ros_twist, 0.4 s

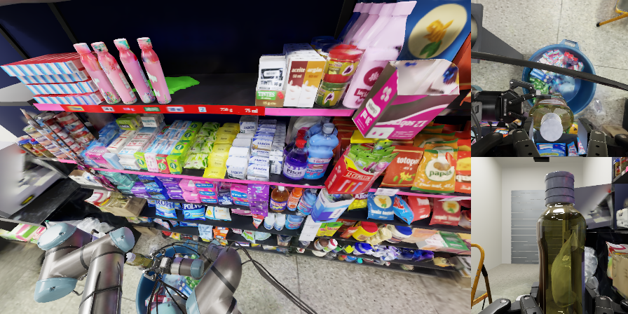R 177 573 831, -6 100 0, 100 6 0, 53. L 151 582 1014, 0 0 -100, -8 100 0, 56. Camera 80 -16 1773, 69 16 -70, 15 -99 -8

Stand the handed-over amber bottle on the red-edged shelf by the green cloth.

right_twist: {linear: {x: 0.174, y: 0.065, z: 0.260}, angular: {x: 0.00, y: 0.00, z: -0.40}}
right_gripper: {position: 0.014}
left_twist: {linear: {x: 0.001, y: 0.001, z: -0.001}, angular: {x: 0.01, y: 0.00, z: 0.00}}
left_gripper: {position: 0.056}
